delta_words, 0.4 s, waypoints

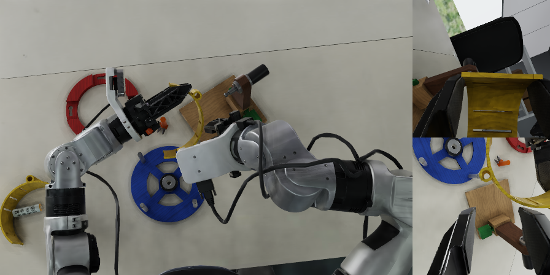R 12 745 191, -40 88 27, -31 -41 86, 37. L -38 758 286, 85 -12 52, 10 -92 -38, 54. Camera 919, 0 97 26, 100 0 0

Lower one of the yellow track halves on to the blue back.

R left 24 up 5 near 15 tipaway 4 ccw 18 tipright 11 close 1 L right 0 close 41
